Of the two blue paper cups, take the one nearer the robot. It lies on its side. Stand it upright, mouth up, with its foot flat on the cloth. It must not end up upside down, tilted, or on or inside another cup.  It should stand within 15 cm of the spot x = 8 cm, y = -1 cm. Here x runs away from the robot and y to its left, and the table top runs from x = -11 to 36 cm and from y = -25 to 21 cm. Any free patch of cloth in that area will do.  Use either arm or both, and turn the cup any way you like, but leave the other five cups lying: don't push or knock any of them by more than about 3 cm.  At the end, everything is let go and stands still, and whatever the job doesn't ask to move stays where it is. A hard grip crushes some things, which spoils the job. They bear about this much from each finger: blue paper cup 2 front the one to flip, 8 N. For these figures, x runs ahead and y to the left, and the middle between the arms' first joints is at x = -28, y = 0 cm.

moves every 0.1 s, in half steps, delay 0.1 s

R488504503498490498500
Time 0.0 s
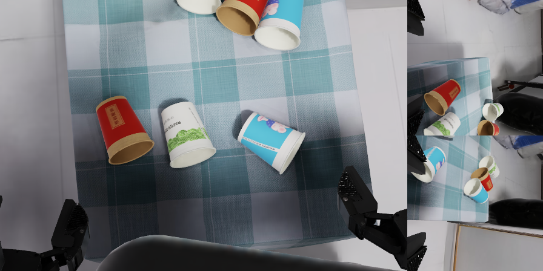C578 R554693285480558579597502522083e580622156 L442695272503560580600501495082e439620143

R476510505496480496500
R459520512496466496500e585520554
R449532513494456494500e600528575
R451546514493454490500
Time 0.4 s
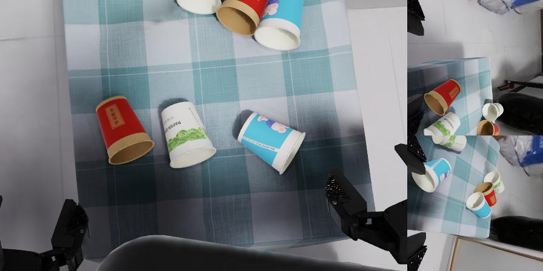C578 R549695285470560574593502536083e589624161 L442695272503560580600501495082e439620143

R445548513492454492500
R445552515492454494500
R447554515494454494500
R453548516494460494500
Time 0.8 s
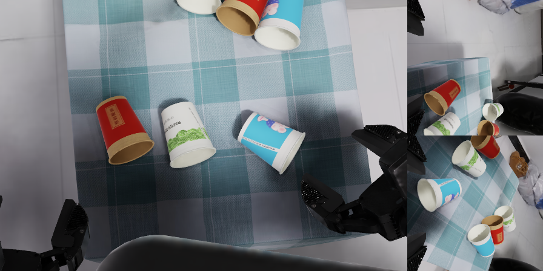C578 R537706288449566555574500568083e603632181 L442695272503560580600501495082e439620143

R457540516494464494500
R469526514496474494500
R477518511498482496500
R488510503498490498500
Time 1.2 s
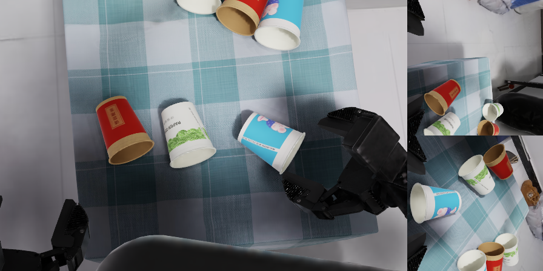C578 R529712290441570541557500582083e607637196 L442695272503560580600501495082e439620143

R498504502
hold
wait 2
R490516507
R479528515
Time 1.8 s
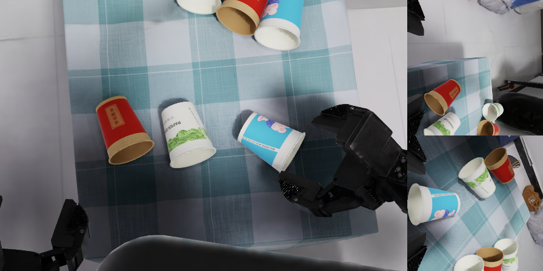C578 R528714291441571538554500584083e607638199 L442695272503560580600501495082e439620143

R465542524500500502484
R458550530500500502484
R461546526500502500487
R467536522502502500493
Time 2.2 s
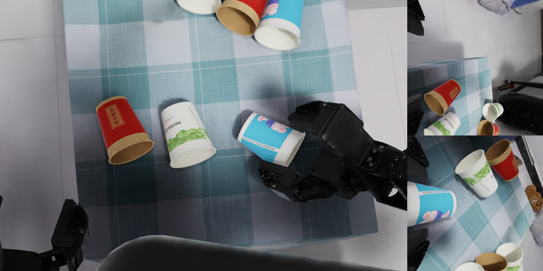C578 R522721295440571538554500584074e602643204 L442695272503560580600501495082e439620143

R477522515
R488516509
R494506508
R496502504
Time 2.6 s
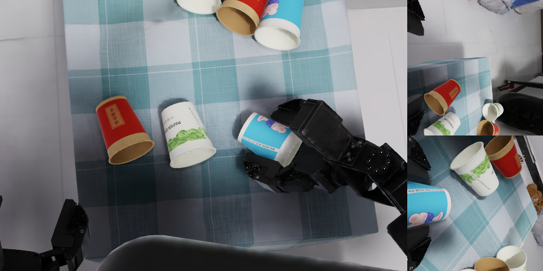C578 R518727298441571539554500584067e597646207 L442695272503560580600501495082e439620143

hold
hold
R498498502
R498498502
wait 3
R500498500500500500490
R500500500500500500490
R500500500500500500492
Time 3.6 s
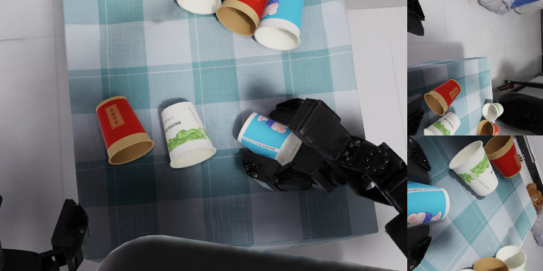C578 R517727298441570539555500584063e596646207 L442695272503560580600501495082e439620143

hold
hold
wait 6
R500492500498492496500
R500484502496484492500
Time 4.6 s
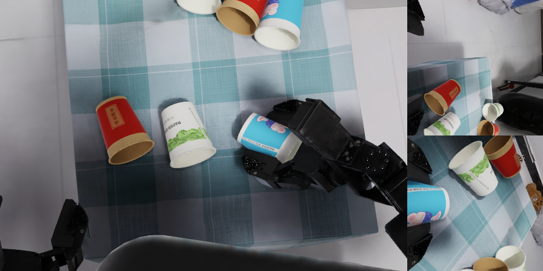C578 R517727298441571538554500584059e597646209 L442695272503560580600501495082e439620143

R500476506497470484500
R498474508497458480500
R497474512499456476500
R497478512501456474500
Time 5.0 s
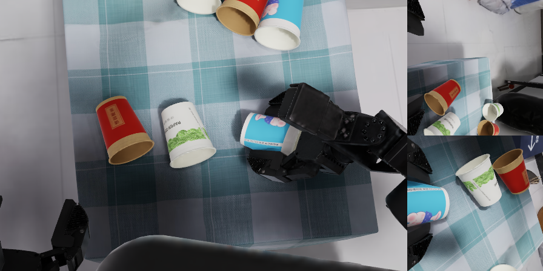C578 R518724298443579522533497594059e601644220 L442695272503560580600501495082e439620143

R495480510501456474500
R499482510503456472500
R501486512506458470500
R499486510508458470500
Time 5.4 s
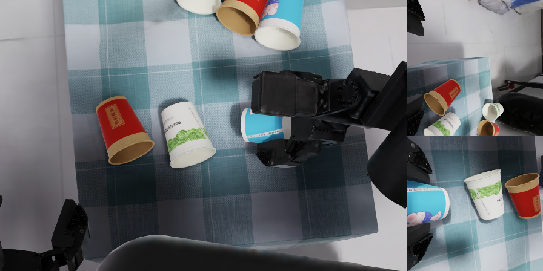C578 R518720300455589507501492600059e602640237 L442695272503560580600501495082e439620143

R499488510510458470500
R503490510512458471500
R501490510512460471500
R499490510512460471500
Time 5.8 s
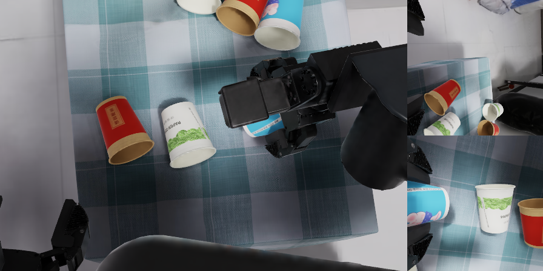C578 R519718302474597504470488595059e599636251 L442695272503560580600501495082e439620143

R497492510514458471500
R501494512516460471500
R501494510517460473500
R501494510517460473500
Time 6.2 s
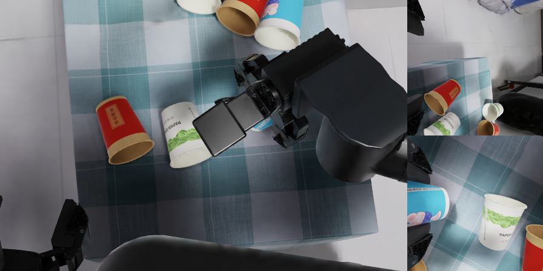C578 R519716305493599510442488581059e594632260 L442695272503560580600501495082e439620143

R502496508517458473500
R501496510519458475500
R503496510519458477500
R503496510519458477500
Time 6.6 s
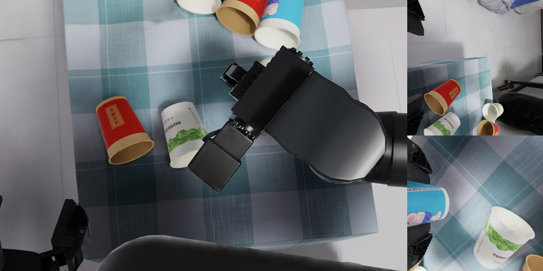C578 R519715307506597524420490559059e592629265 L442695272503560580600501495082e439620143

R503496510521458479500
R502498508521458483500
R502498506521456485500
R504498508523456487500
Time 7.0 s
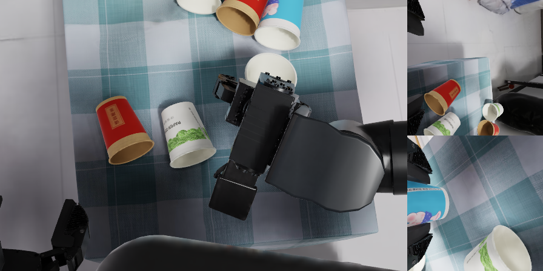C578 R519714310508590542405495530059e592626268 L442695272503560580600501495082e439620143

R504498508523456489500
R504500504520456491500
R502500502516466495500
R504500500512474497500
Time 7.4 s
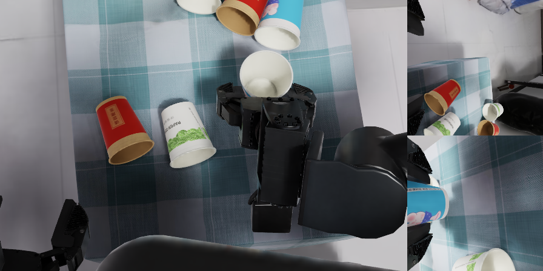C578 R519713312499582557400498502059e596623268 L442695272503560580600501495082e439620143

R502500500506486498500
hold
hold
hold
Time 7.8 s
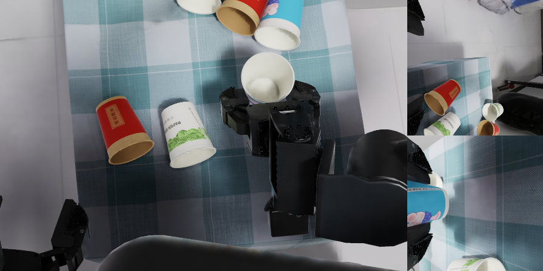C578 R519713312494579561400500491059e598622267 L442695272503560580600501495082e439620143

R500514500
R500528500
R502544498
R502554498
R504554496
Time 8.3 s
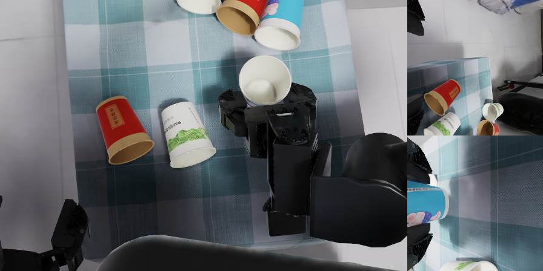C578 R519719313493579561401499490059e596624267 L442695272503560580600501495082e439620143

R506548496
R504534498
R504524498
R502514500
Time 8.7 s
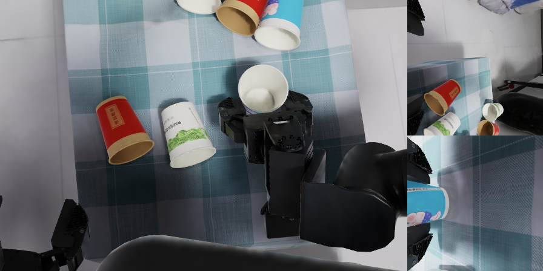C578 R519726312494579560400500490059e594628265 L442695272503560580600501495082e439620143

R502510500
R500506500
hold
hold
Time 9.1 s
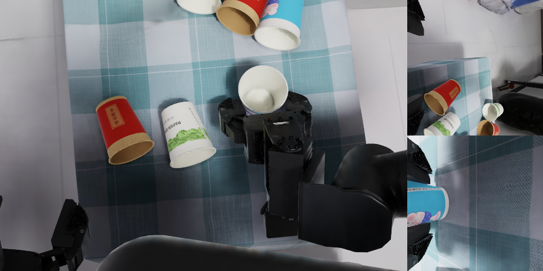C578 R519728313494579561400500490059e593629265 L442695272503560580600501495082e439620143

hold
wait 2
R500500498500500500510
R500500498500500500510
R500500500500500500508
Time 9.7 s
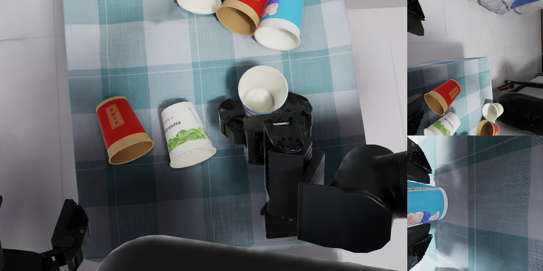C578 R519729312494579561400500490063e593629265 L442695272503560580600501495082e439620143

hold
hold
hold
hold
R503480486500500500514
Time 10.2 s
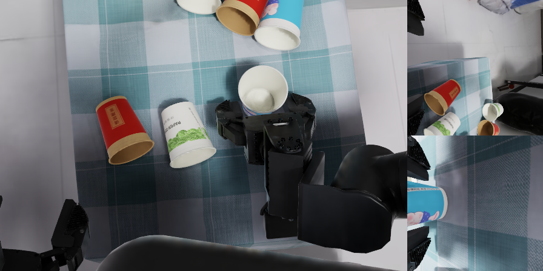C578 R519729312494579560400500490068e593629264 L442695272503560580600501495082e439620143

R504460470500500500514
R502430456500500502512
R501410446500500502506
R498416456
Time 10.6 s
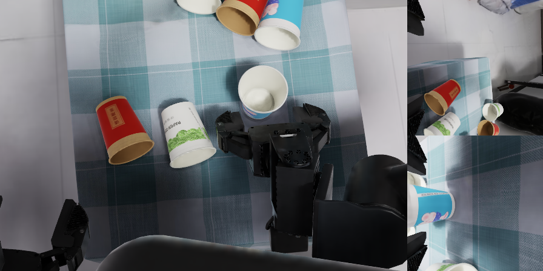C578 R521719306495579561400500491082e598626264 L442695272503560580600501495082e439620143

R494430466
R497460486
R496484496
hold
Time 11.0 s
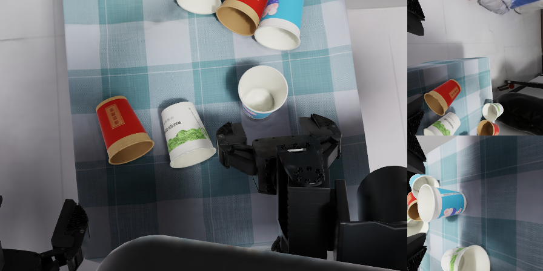C578 R521708300494580560400499491083e603623263 L442695272503560580600501495082e439620143

hold
hold
hold
hold
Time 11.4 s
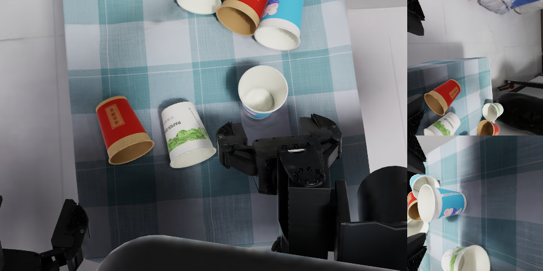C578 R521708300494580560400499491083e603623263 L442695272503560580600501495082e439620143

hold
hold
hold
hold
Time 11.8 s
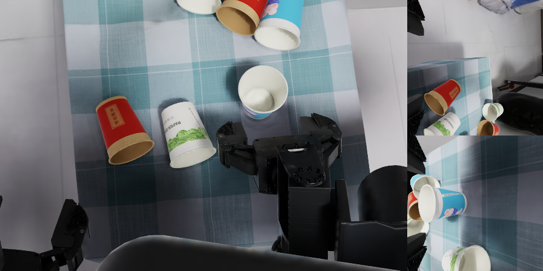C578 R521708300494579560400500491083e603623263 L442695272503560580600501495082e439620143

hold
hold
hold
hold
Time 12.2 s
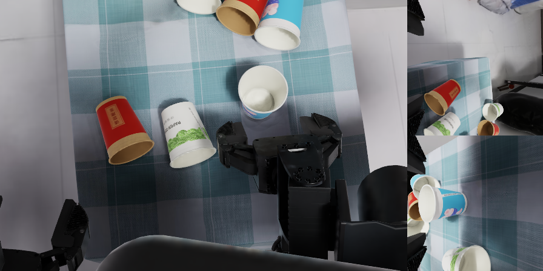C578 R521708300494579560400500491083e603623263 L442695272503560580600501495082e439620143

done
